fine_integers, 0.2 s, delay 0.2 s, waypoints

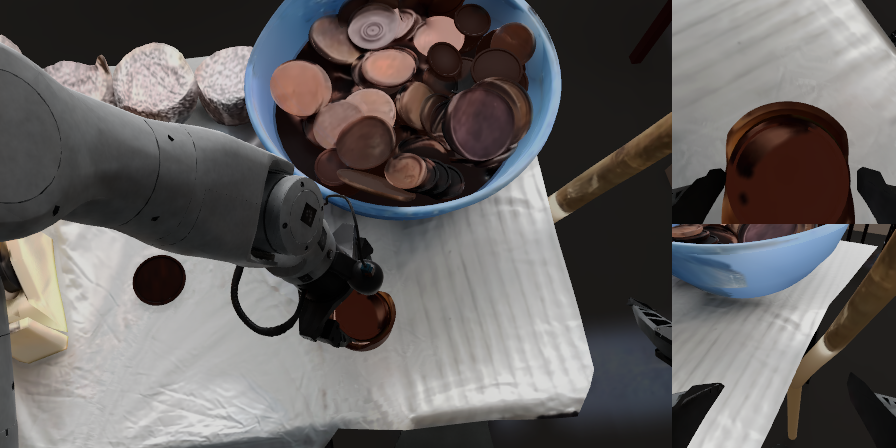R 251 -400 161, 73 32 -60, 39 -92 -2, 82. L 297 -62 50, -19 -38 -91, -89 45 0, 82. Camera 98 -4 812, 39 -5 -92, -13 -99 0
25064,-40036,16061,-26021,-5083,-12848,8220,29707,-6167,5011,14400,-23465,3167,8220

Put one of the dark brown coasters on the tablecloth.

25064,-40036,16061,-26021,-5083,-12848,8220,29643,-6185,4844,14385,-23462,3129,8220
